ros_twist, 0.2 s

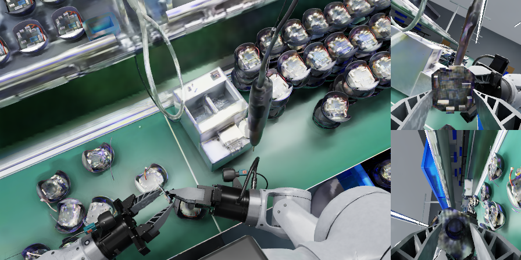R 209 -22 131, 57 82 0, 0 0 -100, 31. L 205 2 126, 21 -98 0, -87 -19 46, 45. Camera 94 -15 802, 32 -15 -94, -43 -90 0

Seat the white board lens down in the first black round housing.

right_twist: {linear: {x: -0.001, y: 0.000, z: -0.007}, angular: {x: 0.00, y: 0.00, z: 0.00}}
right_gripper: {position: 0.031}
left_twist: {linear: {x: 0.000, y: 0.000, z: 0.000}, angular: {x: 0.00, y: 0.00, z: 0.00}}
left_gripper: {position: 0.037}
